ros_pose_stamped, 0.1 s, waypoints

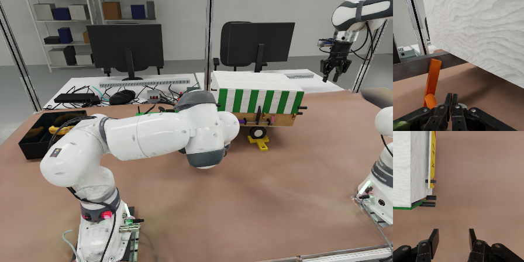R 399 -472 364, 0 0 -100, 3 -100 0, 46. L 559 69 44, 83 -50 -24, -53 -84 -10, 1. Camera -546 287 723, 84 -11 -53, -13 -99 1
right_pose: {position: {x: 0.3993, y: -0.4724, z: 0.3636}, orientation: {x: -1.000, y: -0.013, z: 0.002, w: 0.001}}
right_gripper: {position: 0.0459}
left_pose: {position: {x: 0.5585, y: 0.0688, z: 0.0443}, orientation: {x: 0.746, y: -0.251, z: 0.603, w: 0.132}}
left_gripper: {position: 0.0013}

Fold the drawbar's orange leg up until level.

right_pose: {position: {x: 0.3988, y: -0.4727, z: 0.3642}, orientation: {x: -1.000, y: -0.015, z: 0.000, w: 0.000}}
left_pose: {position: {x: 0.5610, y: 0.1074, z: 0.0535}, orientation: {x: 0.784, y: -0.159, z: 0.594, w: 0.079}}
left_gripper: {position: 0.0018}
